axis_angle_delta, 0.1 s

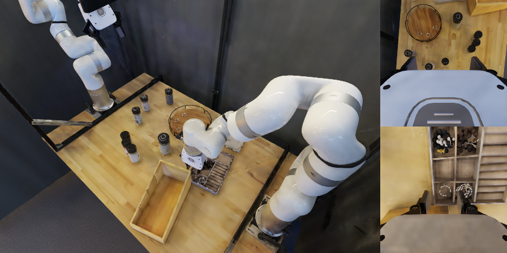R -29 -174 68, 0 -1 -100, 14 -99 1, 45. L 39 278 488, 6 -41 -91, -100 -7 -3, 89. Camera -386 -436 895, 50 40 -77, 62 -79 0

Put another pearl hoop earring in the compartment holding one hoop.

right position: 4.8 3.7 2.1; rotation: 0.96 -0.09 -0.26 1.0; gripper: 4.5
